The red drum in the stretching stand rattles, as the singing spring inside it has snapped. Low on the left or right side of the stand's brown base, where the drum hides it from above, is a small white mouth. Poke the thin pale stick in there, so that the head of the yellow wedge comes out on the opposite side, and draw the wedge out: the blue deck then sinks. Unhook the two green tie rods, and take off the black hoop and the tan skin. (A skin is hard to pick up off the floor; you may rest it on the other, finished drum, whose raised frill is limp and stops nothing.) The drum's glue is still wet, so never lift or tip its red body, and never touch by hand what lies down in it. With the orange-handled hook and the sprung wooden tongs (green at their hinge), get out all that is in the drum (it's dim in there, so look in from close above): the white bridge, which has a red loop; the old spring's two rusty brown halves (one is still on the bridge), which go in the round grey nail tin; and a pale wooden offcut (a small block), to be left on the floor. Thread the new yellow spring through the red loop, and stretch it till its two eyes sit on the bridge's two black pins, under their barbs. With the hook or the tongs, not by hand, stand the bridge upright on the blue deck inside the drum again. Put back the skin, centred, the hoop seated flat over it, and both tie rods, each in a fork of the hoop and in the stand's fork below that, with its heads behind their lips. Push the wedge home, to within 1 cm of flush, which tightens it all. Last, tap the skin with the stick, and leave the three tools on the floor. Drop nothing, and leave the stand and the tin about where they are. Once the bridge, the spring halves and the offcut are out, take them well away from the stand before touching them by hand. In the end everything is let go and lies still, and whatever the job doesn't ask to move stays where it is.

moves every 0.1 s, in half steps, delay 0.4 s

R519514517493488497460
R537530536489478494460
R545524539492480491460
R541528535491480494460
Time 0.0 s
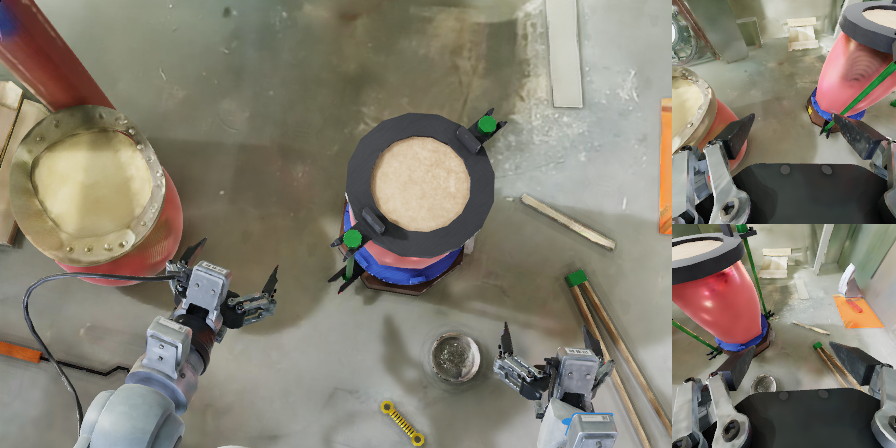C576 R568759281504560580600501494102e567679136 L469755305530558576593498464102e415682166

R544534539487476494469
R547526538491482494481
R545526537491482494494
R543536537487476494500
R543528535491480494500e576502564
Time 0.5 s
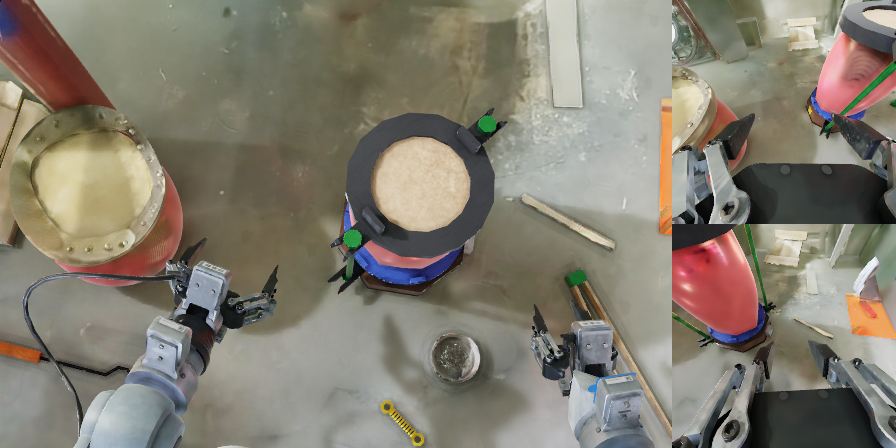C576 R574766288493567574599498512043e581685145 L469755305530558576593498464102e415682166

R543530535491480494500e573498568
R539538536487474494500
R543528535491480494500
R544532533488480492500
R540542533484474493500
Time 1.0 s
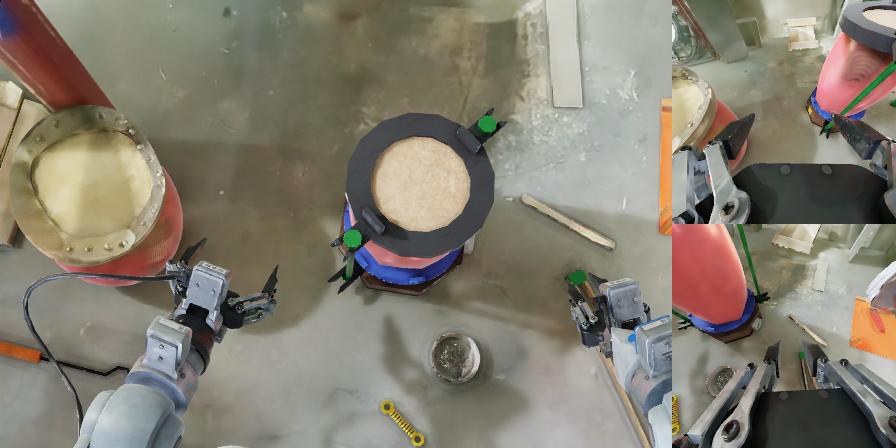C576 R584773296483574565595495530031e599688161 L469755305530558576593498464102e415682166

R540528531491484494500
R540530529491482494500
R534542529484472493500
R552544542483470487500
R549544538483470487500
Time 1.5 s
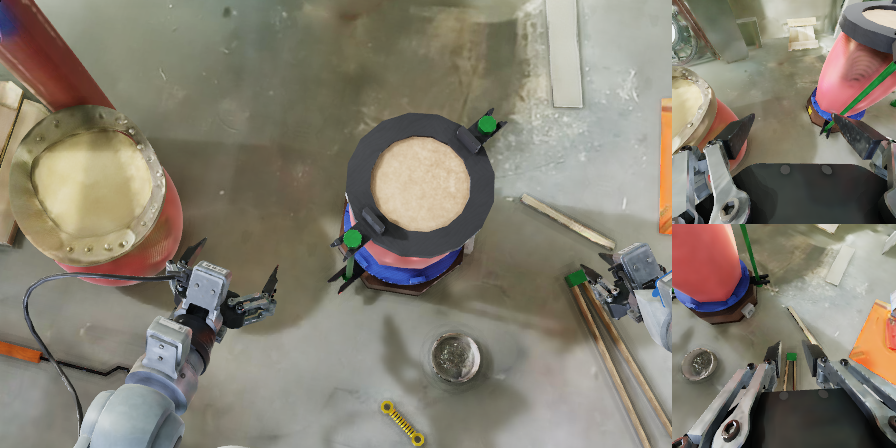C576 R593781305475581553586494550031e613687180 L469755305530558576593498464102e415682166

R542548529482470489500
R540546529482472489500
R538548530482472489500
R535544526484474491500
R526528518489484494500
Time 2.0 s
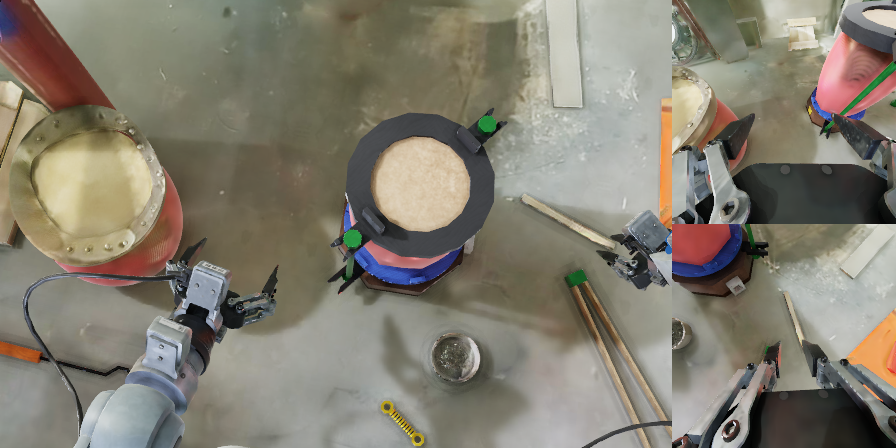C576 R601791312471589535570495571031e618688201 L469755305530558576593498464102e415682166

R517528505495494495500
R508532501
R502534498
R504526501498498500500
R504520501
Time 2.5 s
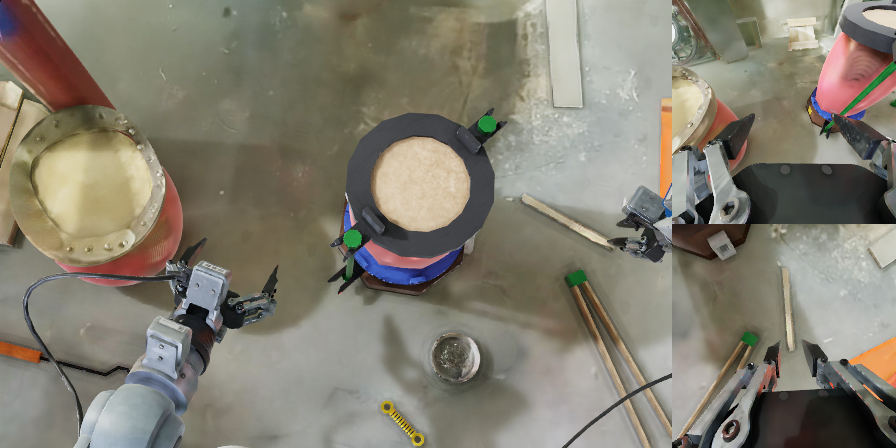C576 R608800317472594518554500584031e615689224 L469755305530558576593498464102e415682166

R502516502
R502516500
R502516502498498498500
R502514502
R500510502
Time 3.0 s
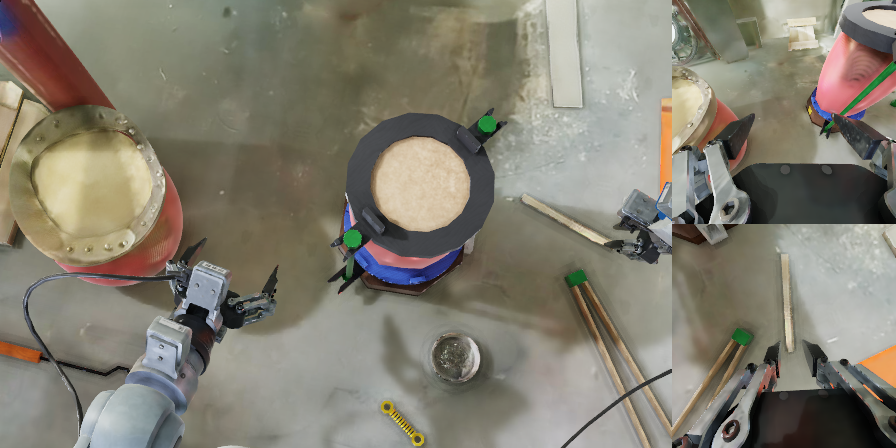C576 R609807317472595517553500585031e612691228 L469755305530558576593498464102e415682166

R504506499
hold
hold
hold
hold
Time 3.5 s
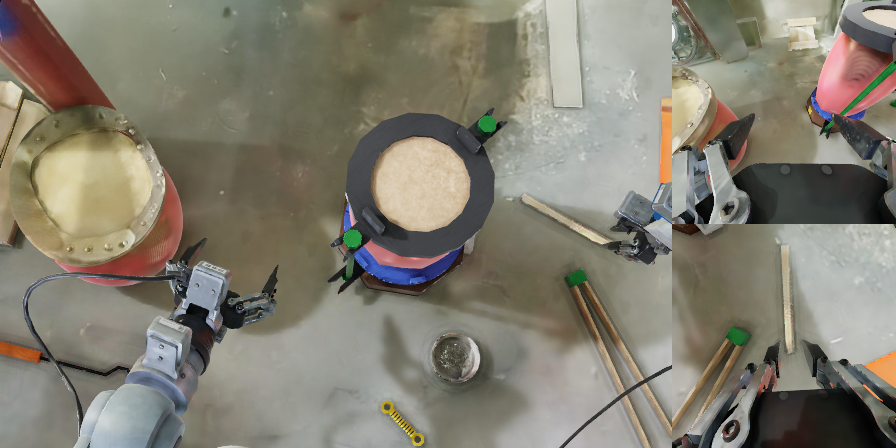C576 R609810317473595516552501585031e611691231 L469755305530558576593498464102e415682166

R498508500
R498518498
R497522496
R499522496
R500516498
R500510498
R502504500500502500469
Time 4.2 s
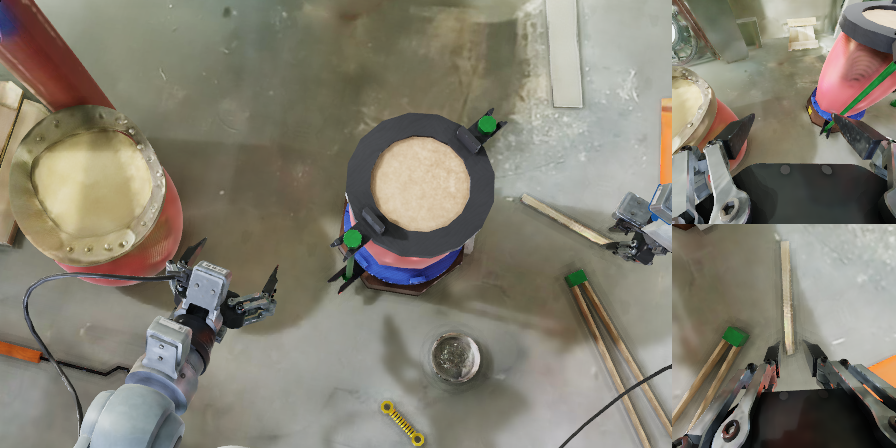C576 R609812318473595516552501586031e609692232 L469755305530558576593498464102e415682166

R502500500500502500469
R500500498500502500480
R500500498500500500488
R502500500500500500488
R502500500500500500488
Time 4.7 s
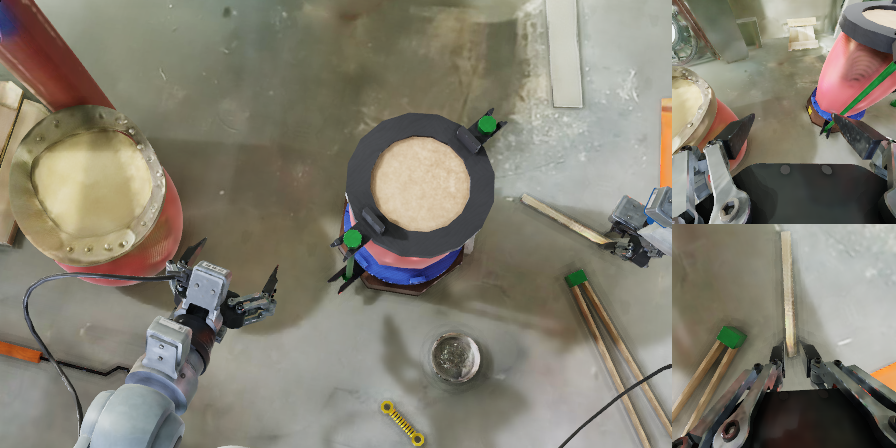C576 R609815317473595516552501585017e608693233 L469755305530558576593498464102e415682166

R497464492
R493428485500496498490
R480436489499482496490
R459466497499470494490
R450488493499464492490
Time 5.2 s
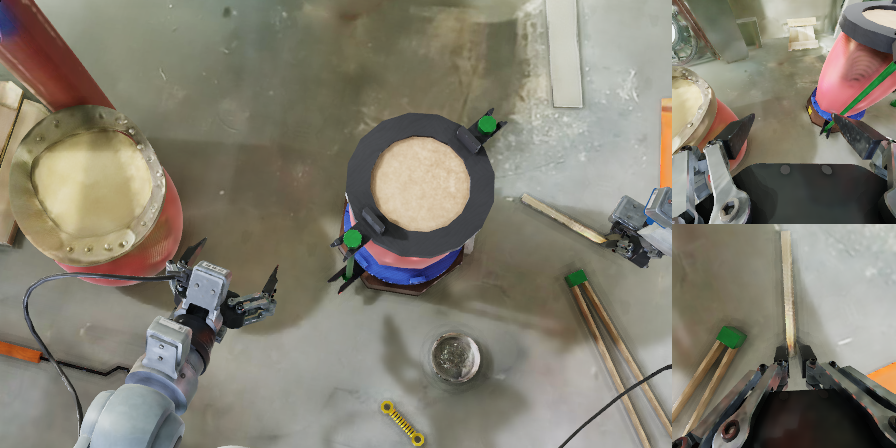C576 R609814317473595515552501585013e608692233 L469755305530558576593498464102e415682166

R456492492499464492490
R475494496497480496490
R479498496497484496490
R478502492499482494490
R472502491499482496490
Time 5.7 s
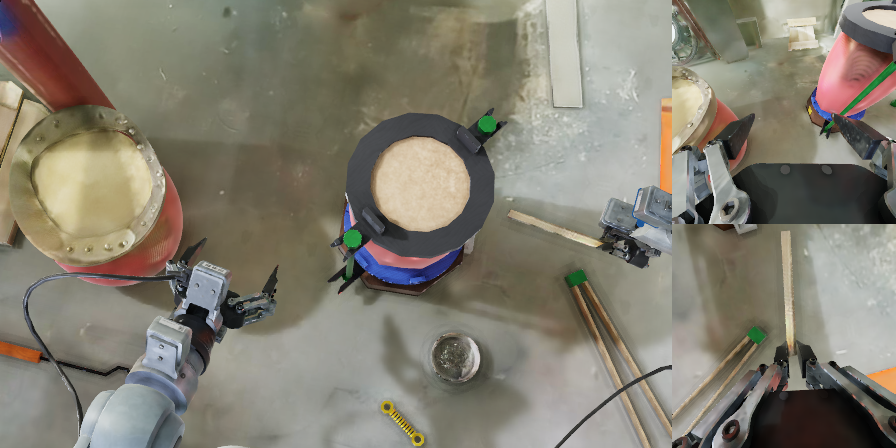C576 R603805313476597509534500594013e614689227 L469755305530558576593498464102e415682166

R479502494500490498490
R486506492
R488508492
R488510488
R488510490498498500490
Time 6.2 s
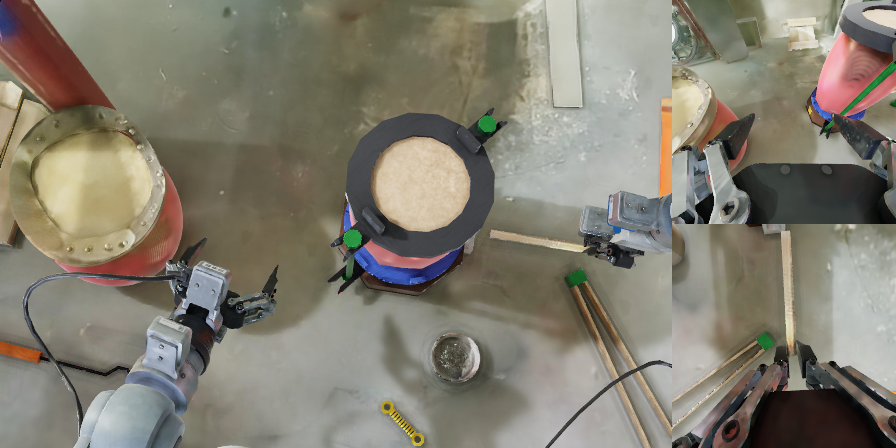C576 R597805312479598504520500598013e614689228 L469755305530558576593498464102e415682166

R492508491
R495504495
hold
hold
hold
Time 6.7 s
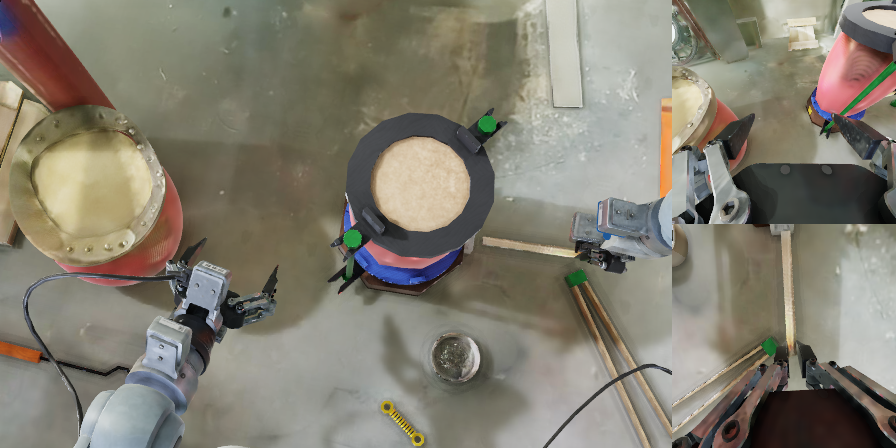C576 R595807310479598503518500598013e613690228 L469755305530558576593498464102e415682166

R494502499
R490502502
R486502502
R486502502500498502490
R484502503
R484504503
R484502503500500502490
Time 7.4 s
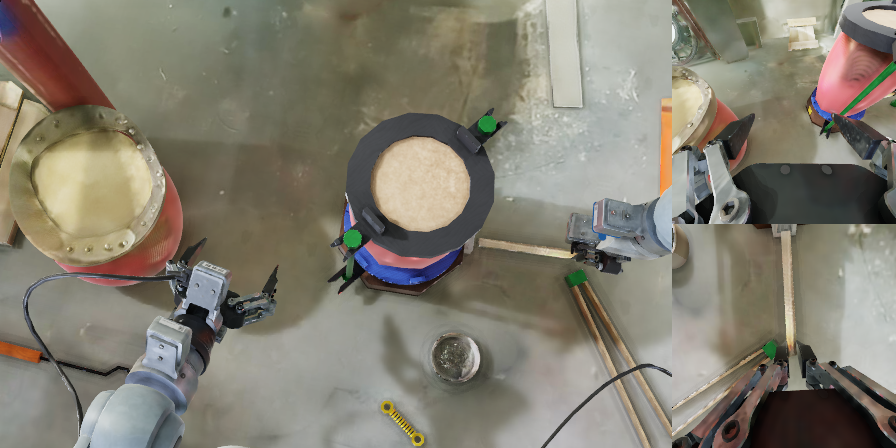C576 R593807310479598503518501598013e613690228 L469755305530558576593498464102e415682166

R484502503
R484502503501502504490
R487502504
R489502504
R487504504502500502490
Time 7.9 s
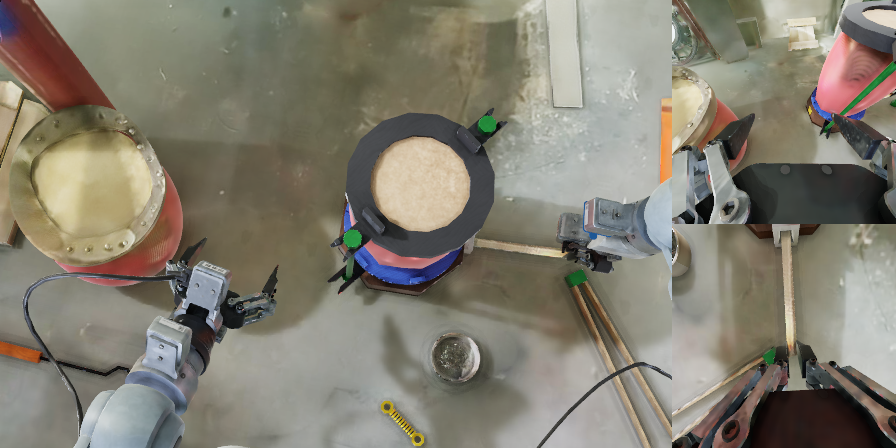C576 R590808310478598503517501598013e612691229 L469755305530558576593498464102e415682166

R484504503
R484504501501500504490
R483502505
R485502505
R485502505501500504490
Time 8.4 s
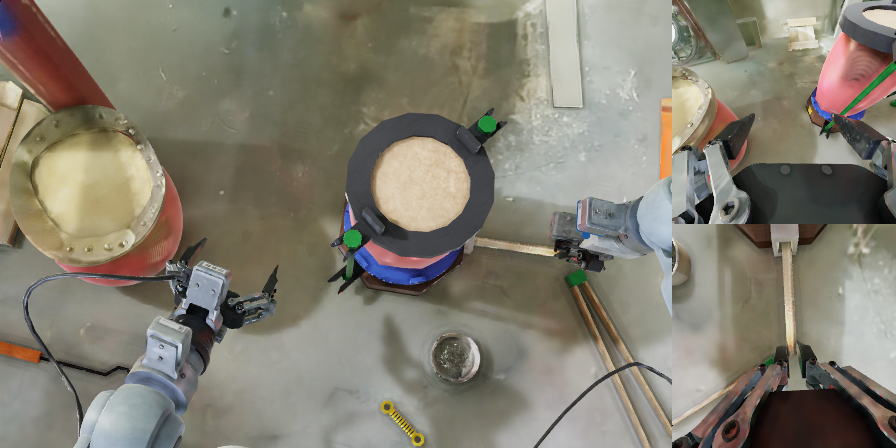C576 R587809311477597504518500598013e610692229 L469755305530558576593498464102e415682166

R485502505
R487502504
R489502504
R489502504500500502490
R487502504
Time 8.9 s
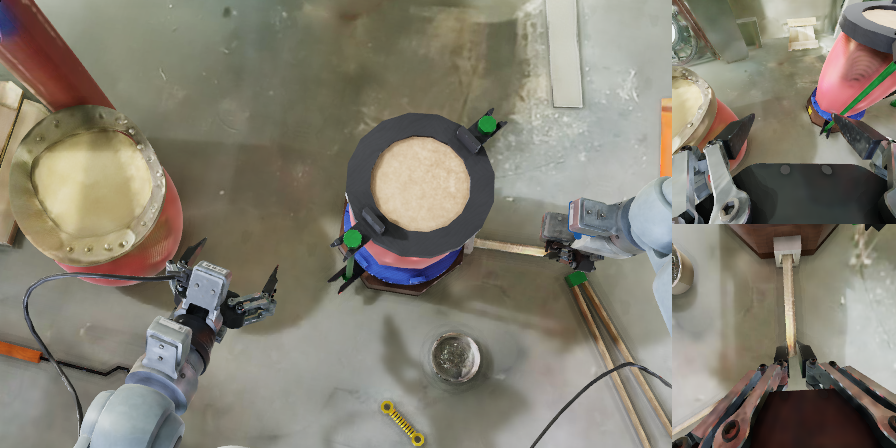C576 R583809311474597504517501598013e609693229 L469755305530558576593498464102e415682166

R485502505
R485502505500502502490
R485502505
R484502503500500502490
R484502503
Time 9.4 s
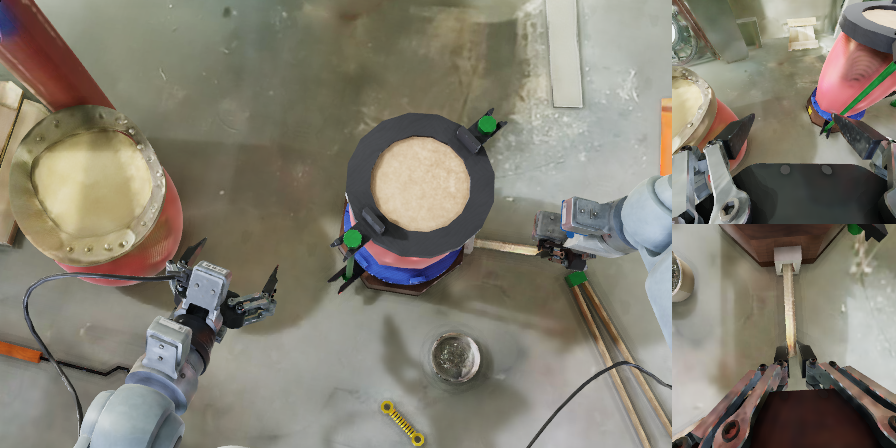C576 R580810312473596504517501598013e608694230 L469755305530558576593498464102e415682166

R484502503500500502490
R484502503
R486502500500500502490
R484502501
R484504501500500502490
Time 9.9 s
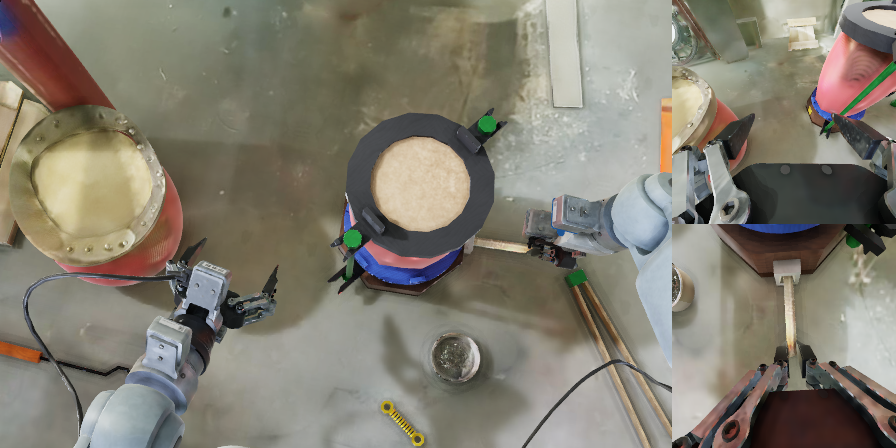C576 R576810313472596504517501598013e607695231 L469755305530558576593498464102e415682166

R480502504
R486502502500500502490
R486502502
R484502503
R482500503
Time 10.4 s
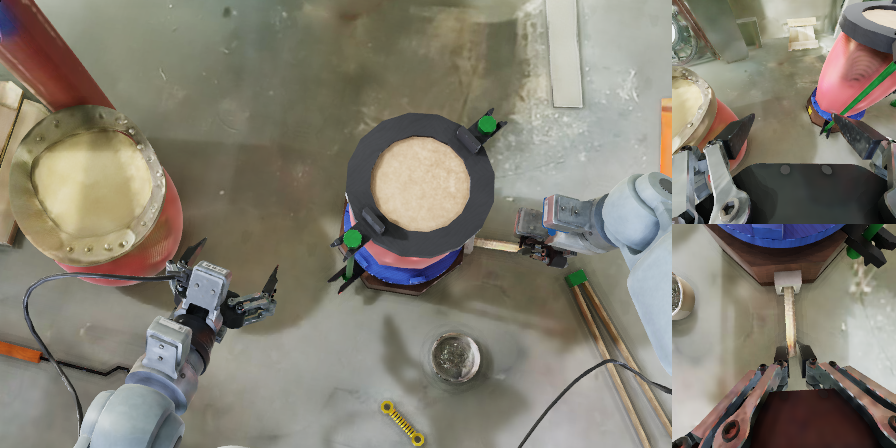C576 R572811313471595505517501598013e605696231 L469755305530558576593498464102e415682166

R484500503
R478500504
R472498503
R468498504
R466498504
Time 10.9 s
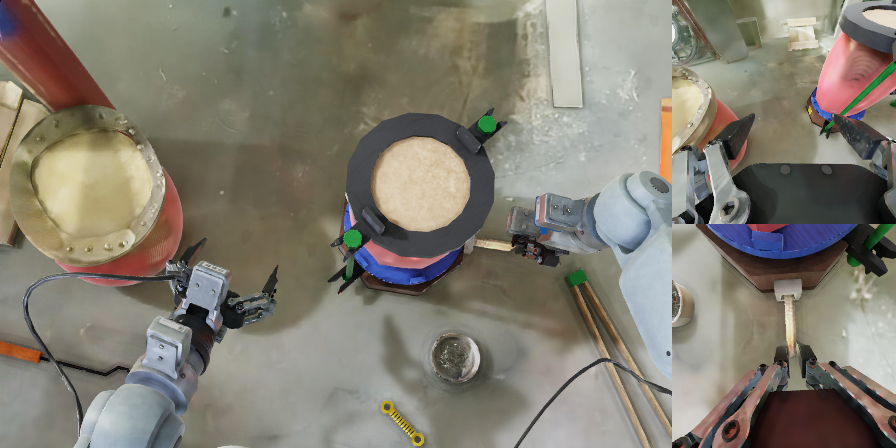C576 R570811314471595505518501598013e604696231 L469755305530558576593498464102e415682166

R470498505
R474498505
R478500504
R480500504
R480498504
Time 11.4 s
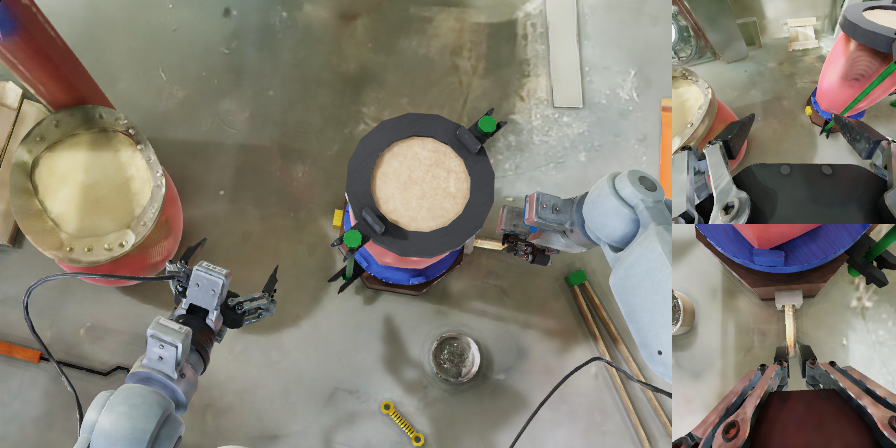C576 R566811314471595505518501598013e603697232 L469755305530558576593498464102e415682166

R480498504
R486498502500500502522
R492500501500500502522
R496500501500500502519
R498500500500500500506
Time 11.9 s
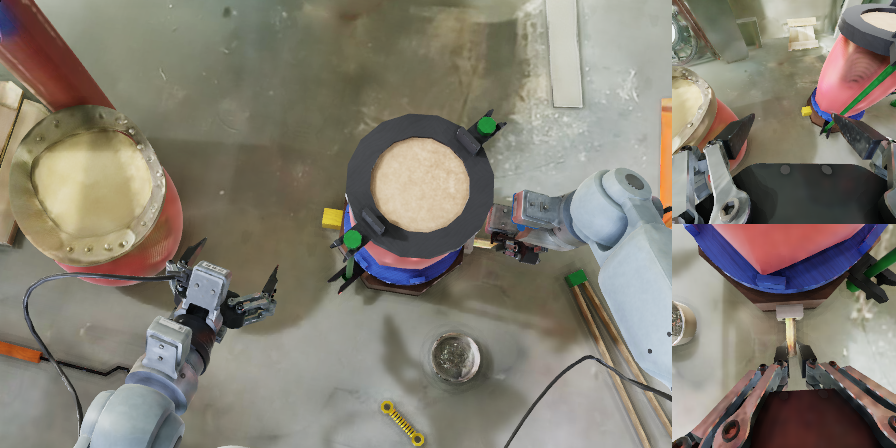C576 R562811315470595505518501598013e601698233 L469755305530558576593498464102e415682166

hold
hold
hold
hold
hold
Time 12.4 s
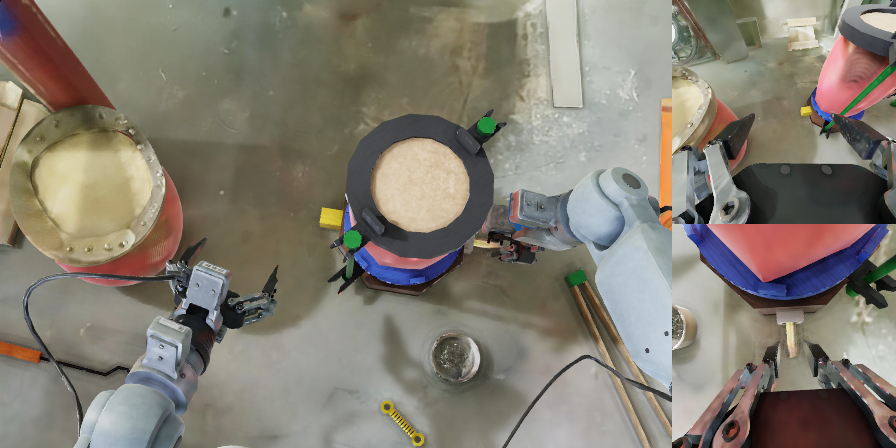C576 R561811315470595505517501598033e602698232 L469755305530558576593498464102e415682167

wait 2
R514474500500500502500 L505506505499510504460
R528448497 L508512509495520507460
R543432501503502504500 L507512515495524509460
R522428512505502515500 L507514517496528511477
R508428521505504528500 L511516518494532511488
R505452519504504522500 L505512515497522509495
R508454523506504521500 L505510517497522509500
R496442525506504532500 L512518512494530511500
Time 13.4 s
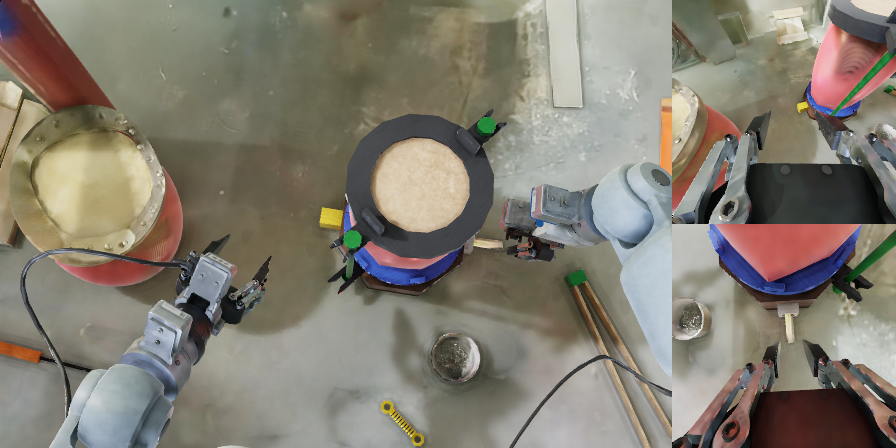C576 R565801315466594505518501598034e607695230 L471757306538562569587501451058e408683173

R506456523504504522500 L507510517497522509500e455502565
R507458525506506521500 L509512515495522509500e457500569
R489444530508506531500 L512520510492530512500
R498462525506504521500 L507510515497522509500
R493466528506504521500 L507514515497522509500
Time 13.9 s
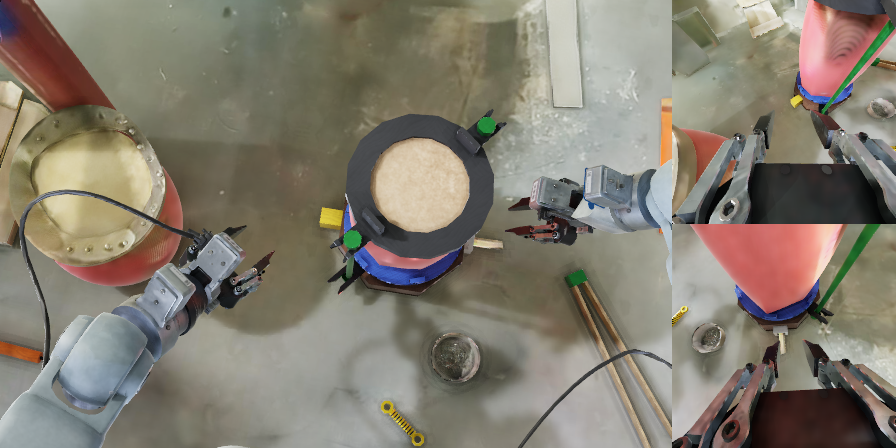C576 R564787320446583510520501598034e610693228 L474760309547568556573505432050e396686189

R478452534508506533500 L514520510494530509500
R489464528504506524500e501492518 L503512518497520509500
R493468528504506522500e500492520 L505516517495522509500
R484456533507504529500 L514526512492532510500
R486470527506504521500 L506516521497520509500
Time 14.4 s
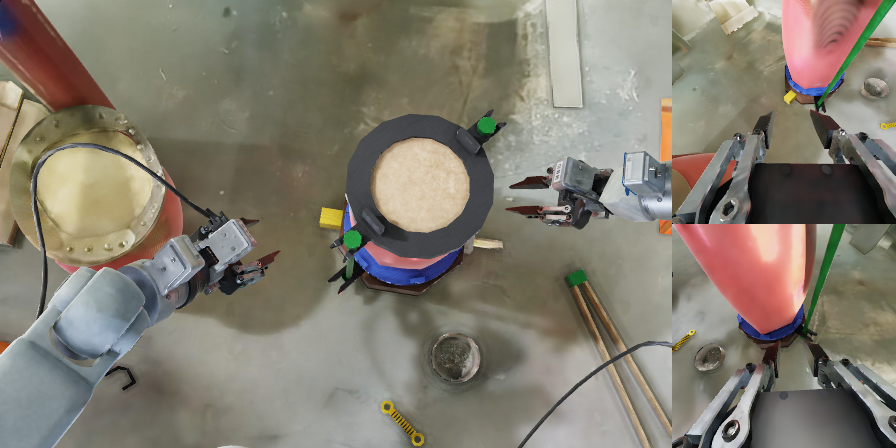C576 R561775327429568516523500597034e609693230 L477764311552574541556507417050e388686205

R489468530506506521500 L510522521497520509500
R482452536508508531500 L519534517494532509500e505506586
R487466529506506521500e492494526 L508524523497522507500
R500494510501502506500e508488513 L508532525497522509500
R508504499 L522546520494532509500
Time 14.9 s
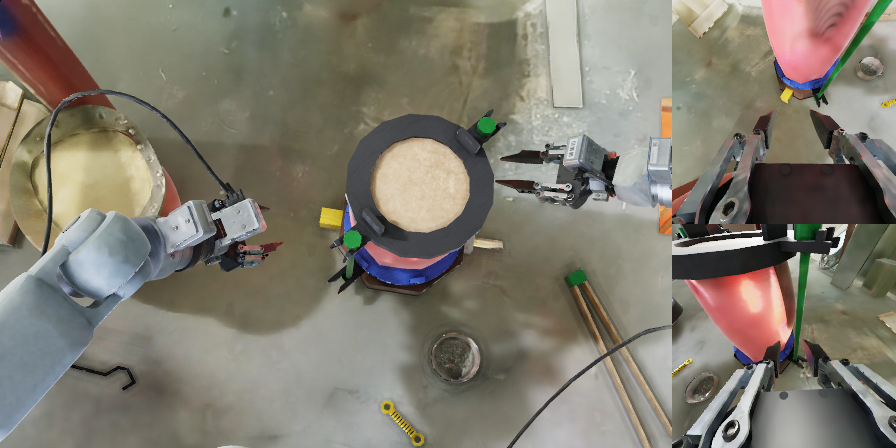C576 R556765334416550522526501597034e606693235 L480769314554580527537506407050e385687223

R504500501 L529554537495536509500
R504500501 L527560538494536511500
R504500501 L514540524495520507500
Re513488502 L515538526497518505500
Re515486503 L518552521495524507500
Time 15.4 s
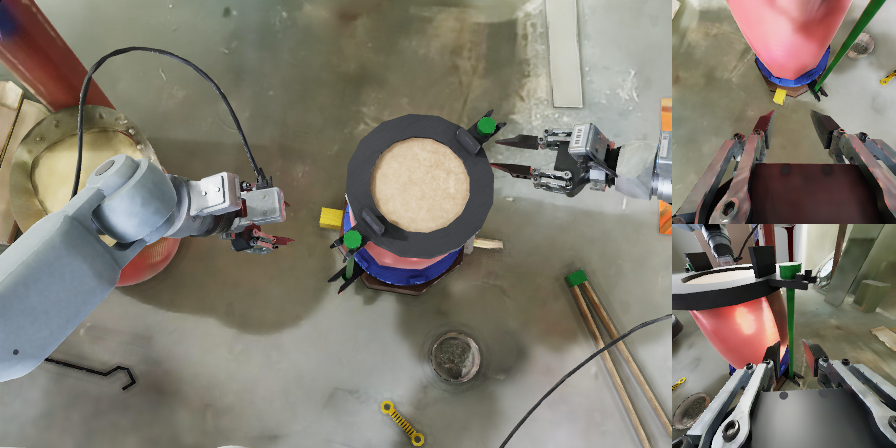C576 R553760338412539525528501596034e605692239 L485777318553584509510504401050e390690241

R506502499 L520542523497518505500
L511538518498508502500
R502498502 L508540509
R504498501 L511536504498502498500
L505528505
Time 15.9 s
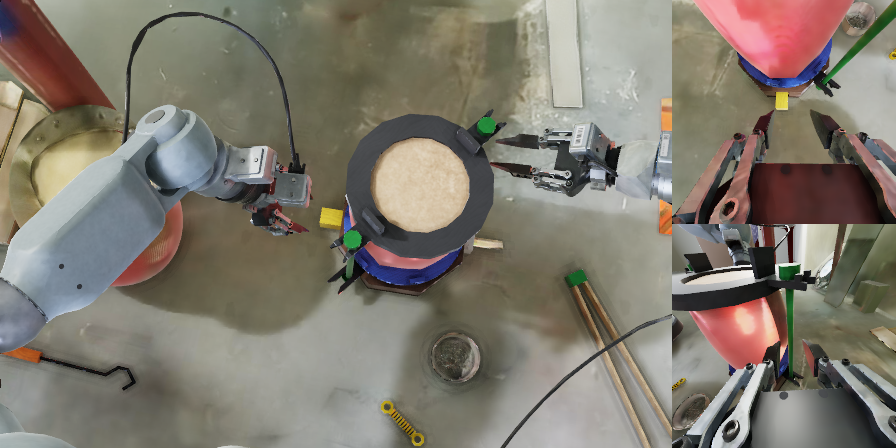C576 R553760338412539526528501596034e606691240 L491789324549587494488500401050e402695258

Re511488502 L503522508
Re513486504 L505518505
R504504499 L507514505
R500502500 L505514503500500498500
L505514503
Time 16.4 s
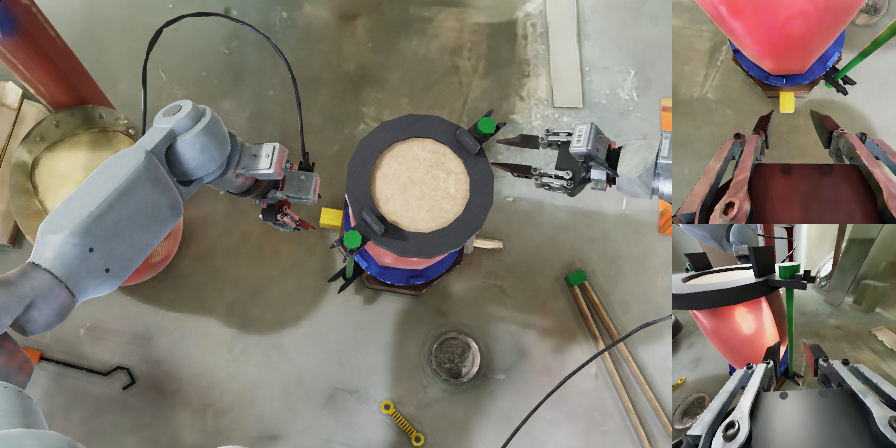C576 R554760338412539526529501596034e607690240 L494797326549587492485499401050e408697262

L503516504
L505508503
Re506494501 L502504502
Re506492501
hold
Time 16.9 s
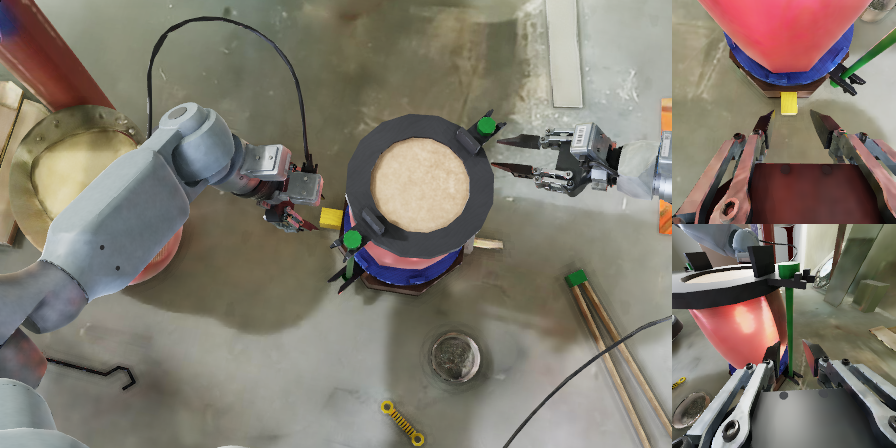C576 R554760338412539526528501596034e608689240 L495800327550586491485499401050e411699263

hold
hold
hold
hold
hold
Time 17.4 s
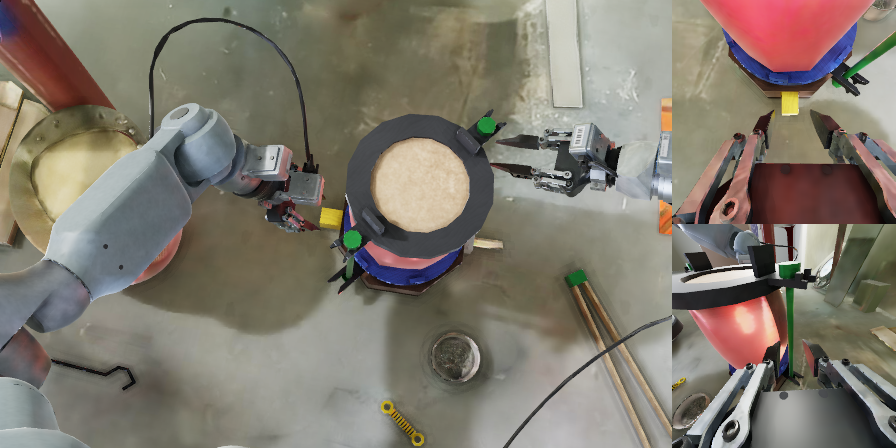C576 R554760338412539526528501596034e609688241 L495801327550586491485499401050e412699263

hold
L504514499
L510530498
L511540494
L509542496
L504530497
L500516498
L498506500500500500466
L500502500500500500466
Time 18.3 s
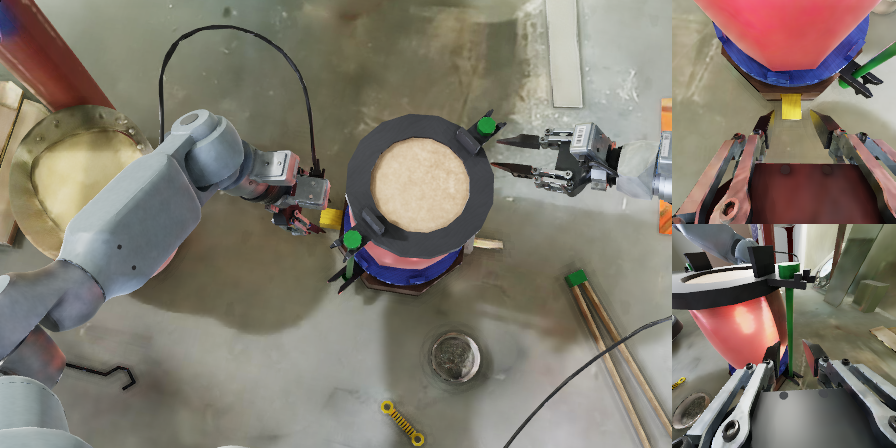C576 R554760338412539526528501596034e609688241 L498807326550586492484500401050e416700264

L500500500500500500475
L500500498500500500491
L500500498500500500491
L500500498500500500491
L486500500500500502490
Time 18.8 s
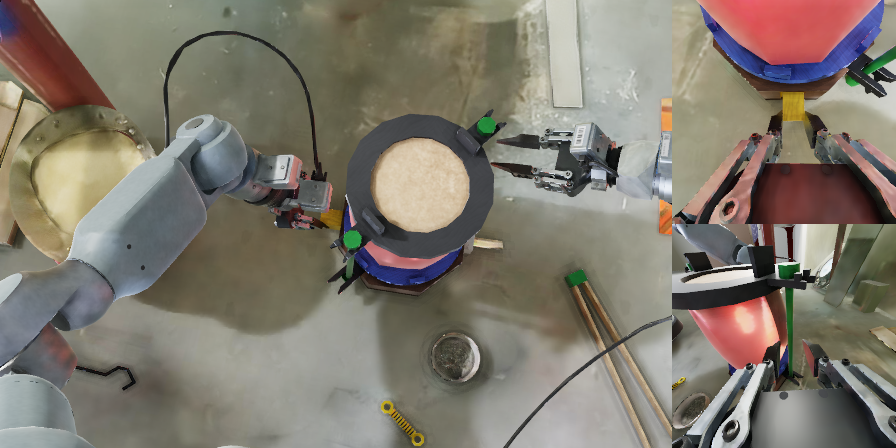C576 R554760338412539526528501596034e609688241 L498810327550586492485500401026e418701264

L472500503501500504490
L462500505
L462500503499500504490
L462500503499500506490
L462500505
L460502505501500506490
L458502503499500506490
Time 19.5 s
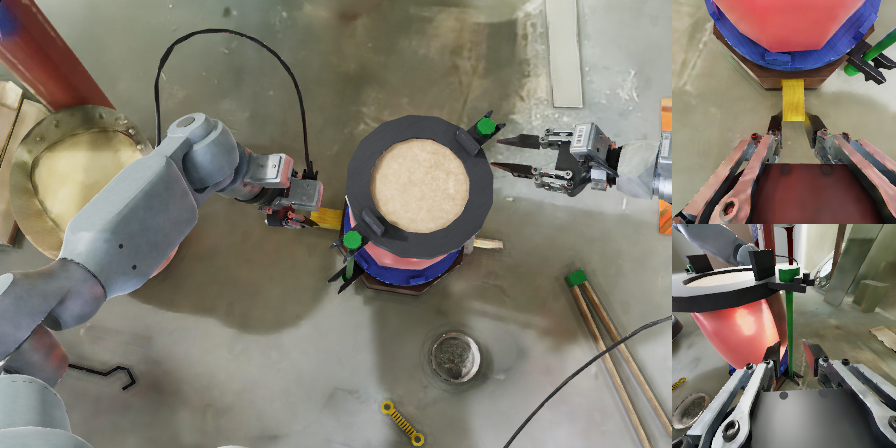C576 R554760338412539526528501596034e609688241 L493810327548587492484500401026e416700264

L470502501
L478502502
L486502500500500502520
L489502498500500502520
L495502497500500502516
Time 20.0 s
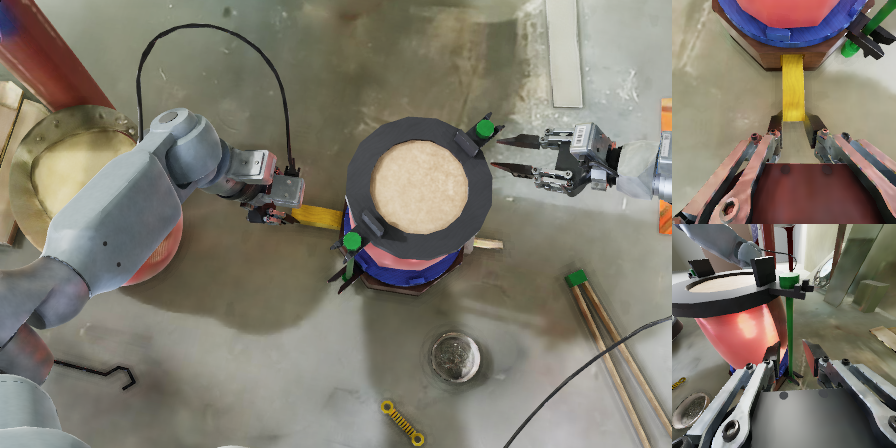C576 R554760338412539526528501596034e609688241 L486810329545589493484500401026e413699264

L499502496498500500505
hold
hold
hold
L504456497499498496485
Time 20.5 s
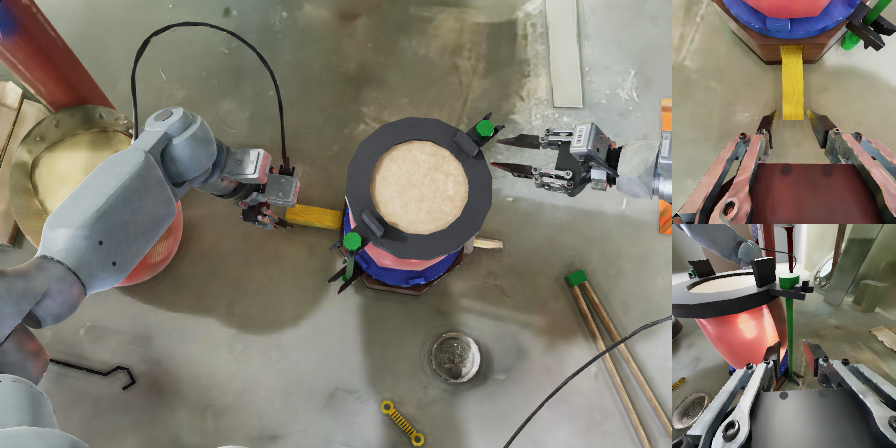C576 R554760338412539526528501596034e609688241 L483810329544590493484500401044e412698264

L503412495501496494485
L510404486502494479489
L523420469502490465500
L517440458500488464500
L515440459500488464500
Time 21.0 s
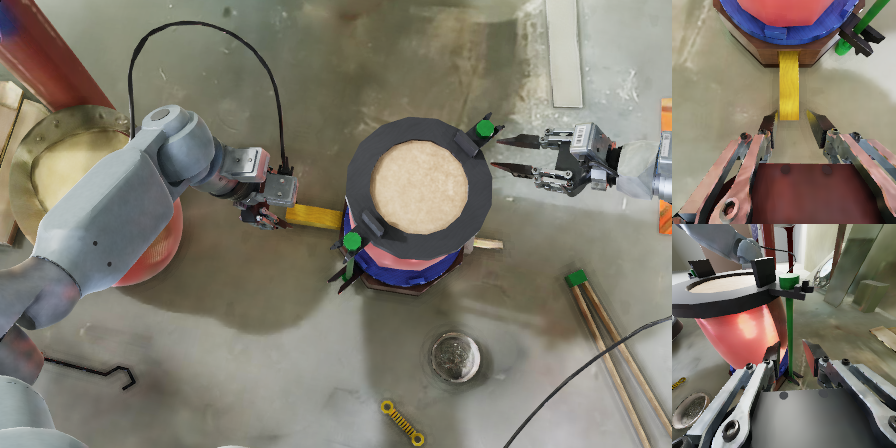C576 R554760338412539526528501596034e609688241 L483805328545589492485499401037e409697262

L519438460499486462500
L519440456500486464500
L520442452500486464500
L523440449500488464500
L523442445498488464500
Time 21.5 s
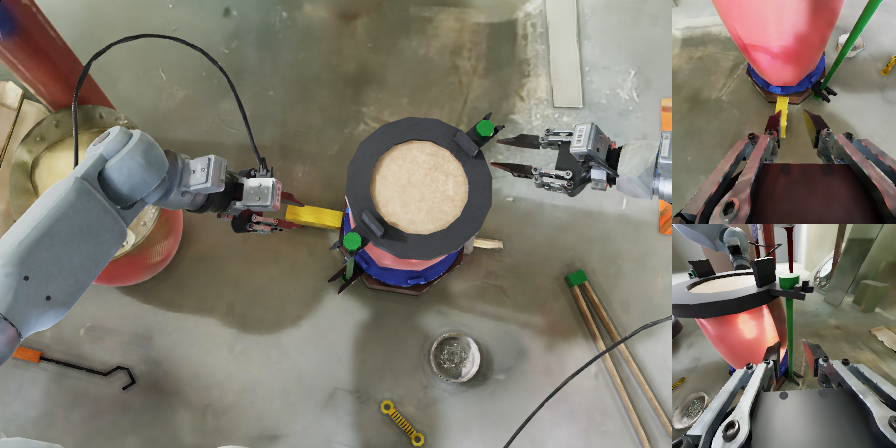C576 R554760338412539526528501596034e609688241 L489785321570571498495502400031e396694249

L523440445499486462500
L523442445499486462500e499504425
L524446443498488464500
L514468467498492480500
L502492487499496494500
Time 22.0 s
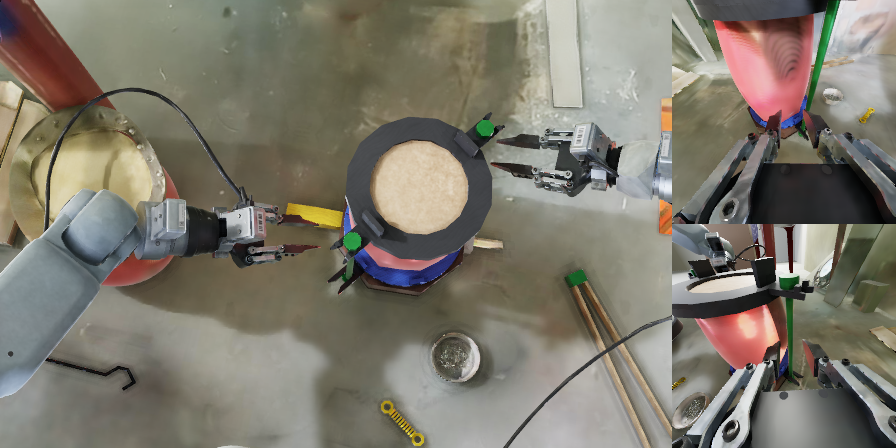C576 R554760338412539526528501596034e609688241 L495768310590543508508502400031e391693233

L498496502
hold
hold
hold
hold
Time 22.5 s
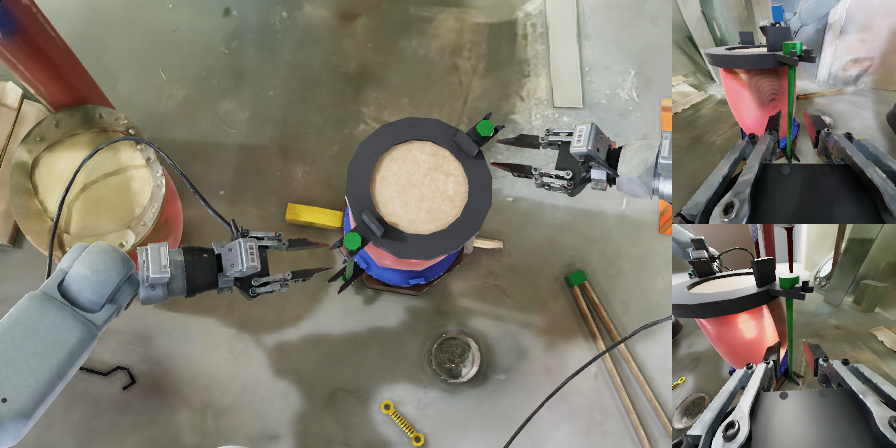C576 R554760338412539526528501596034e609688241 L499760302596525514515499401031e391693222

hold
R485500505 L517500503
R469500508 L532500507
R457500508 L542496507
R456502506 L542496507
R470502503 L531498505
R482502501 L519498503
R492504499498500500467 L506500501500502502469
R494504499498500500467 L504500499500502500469
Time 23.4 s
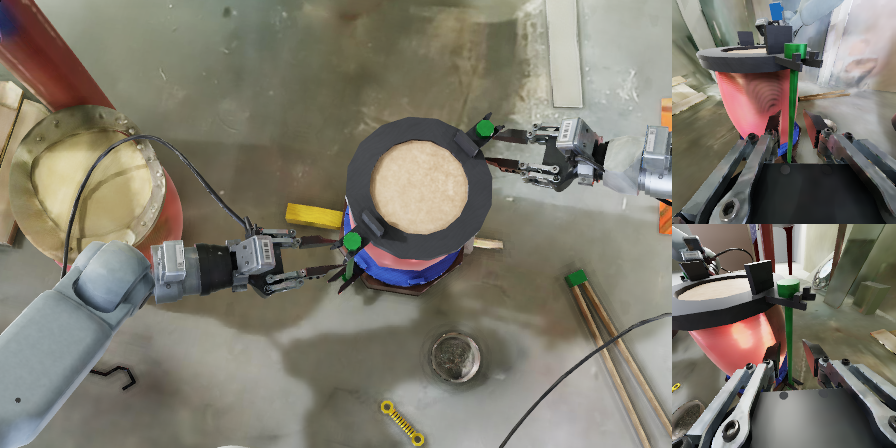C576 R549760340412539526529501596034e608689241 L504760303596525515516498401031e393695223

R498502498500500500477 L502500500500502500480
R500502498500500500491 L500502500500500500490
R498502498500500500491 L500502500500500500490
R498502498500500500491 L500502500500500500490
R502502500503500495491 L497500496497500505490
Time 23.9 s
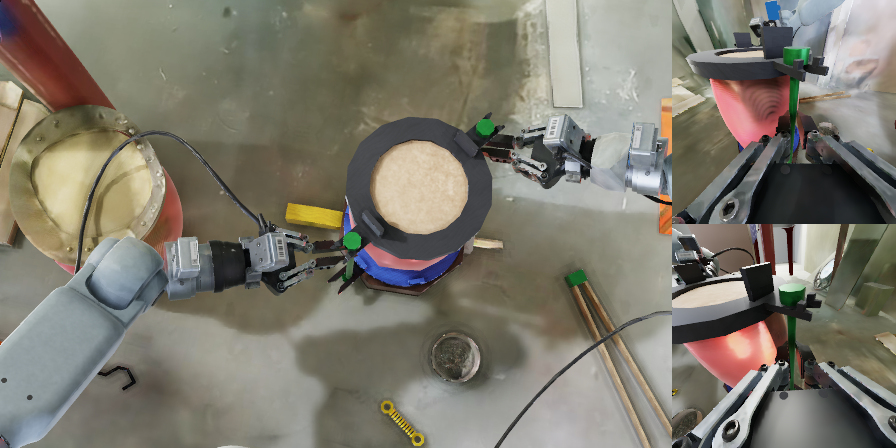C576 R545759341412539526529501596010e607689241 L508759303596525514515499401010e395697224

R505500503507500493491 L495500493494500509490
R505500503508500490491 L492498491492502512490
R505500503508500490491 L492498491492502512490
R504498501506500491491e519486493 L493496493492500510490
R504496501506498491491e519486493 L495496493494500509490
R502490502506498491491 L495490495495502507490
R501484504505500493491 L495482495495502505490
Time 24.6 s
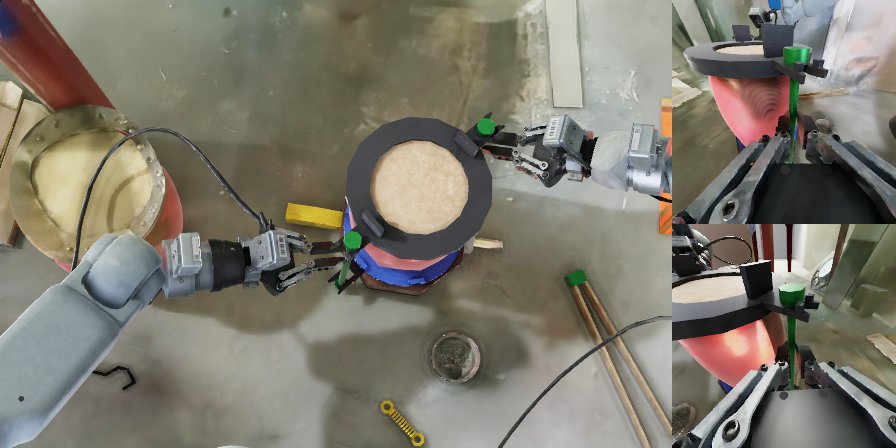C576 R547759342414542529529495596010e609688239 L507759303594531513515495401011e393695224

R503484506 L493482493
R507490507 L490486490
R517494515497498505491 L481494483504500497490
R522496520495500507491 L476496480507500495490
R527500526495502507491 L476502478505500493490
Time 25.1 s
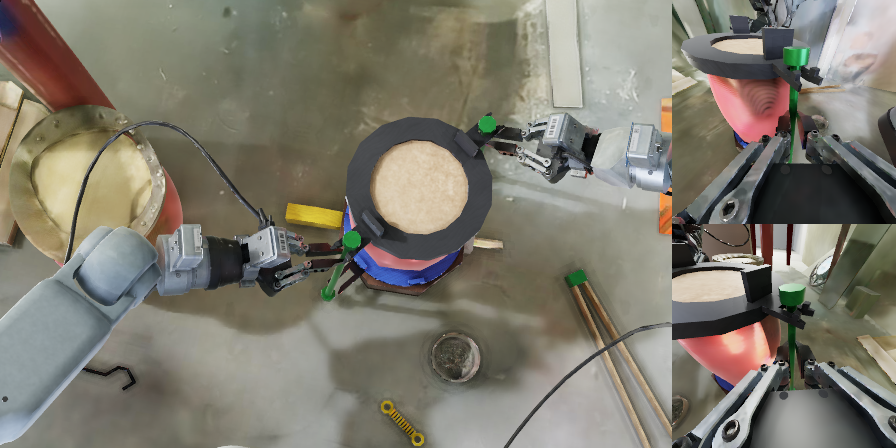C576 R548757343417547531529488595010e613686238 L505757301592538511516490402011e389691224

R526500520495502505491 L479502483505500495490
R519500517495502505491 L479504487504500497490
R510500510 L487502494
R508502511 L489502494502500498490
R510500508496500503491 L490500492
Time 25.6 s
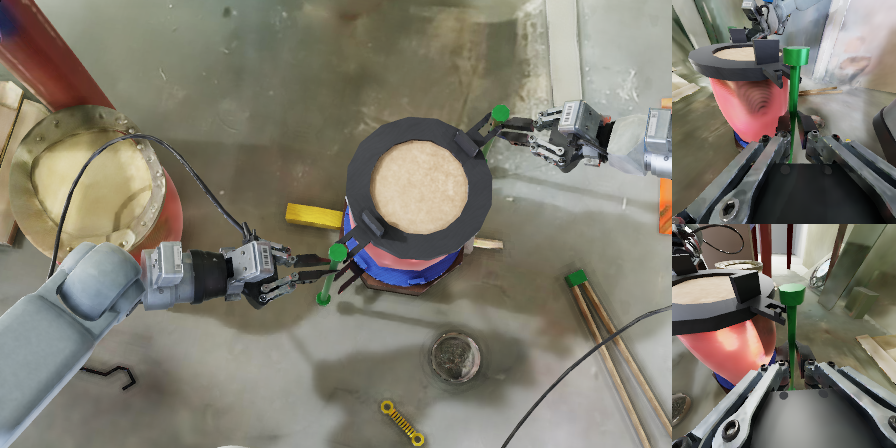C576 R552756346415544529528492596010e610685243 L501755297593533512515493401011e386688220

R512496512 L486504488502500498490
R513498514497500505491 L486502490
R510500510 L488502492502500498490
R505502507 L493500497
R504500501 L496502499
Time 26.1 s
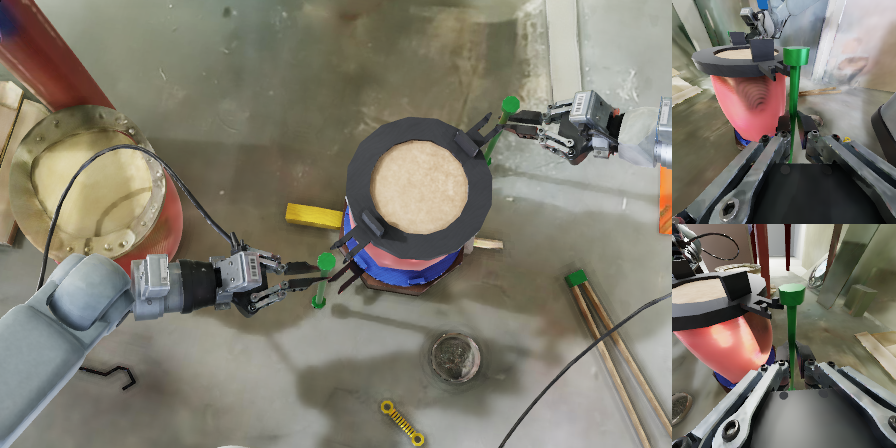C576 R555756348414543527528495596010e608685248 L498755295594531513515495401011e385687218

hold
hold
hold
hold
hold
